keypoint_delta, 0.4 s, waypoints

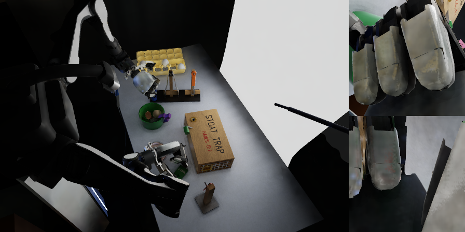R 21 1001 463, 32 91 -25, -62 0 -79, 54, tips 32 111 70, 35 32 78, 22 72 5, 35 72 -11, 51 70 -24. L -110 955 873, -1 100 0, 61 0 -80, 11, tips 38 -89 69, 36 -51 70, 19 -71 12, 34 -70 -2, 41 -78 -26. Camera 1023, 0 80 60, 100 0 0

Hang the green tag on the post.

R500499500492499488512500514t500499500r500500500 L500500500514500482486500518t500500500i500500500
